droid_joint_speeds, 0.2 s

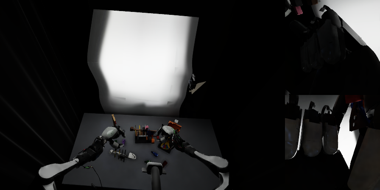R joints -41 -71 79 26 24 -43, 513 -84 90, -7 86 -50, -100 -6 3, 24, tips 31 99 74, 33 50 79, 25 75 10, 40 75 -2, 55 74 -17. L joints 47 -35 49 -8 -41 27, 413 167 217, -9 -96 -26, 97 -14 20, 38, tips 34 -106 71, 35 -42 73, 16 -73 11, 30 -72 -4, 44 -72 -18. Camera -44 45 1166, 68 1 -73, 5 -100 3

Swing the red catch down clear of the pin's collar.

[-0.07, -0.08, 0.07, 0.00, 0.07, 0.00, 0.87, 0.000, 0.000, 0.000, 0.000, 0.000, 0.000, 0.000, 0.000, 0.000, 0.000, 0.000, 0.000, 0.000, 0.000, 0.000, 0.00, 0.00, 0.00, 0.00, 0.00, 0.00, 0.55, 0.000, 0.000, 0.000, 0.000, 0.000, 0.000, 0.000, 0.000, 0.000, 0.000, 0.000, 0.000, 0.000, 0.000, 0.000]
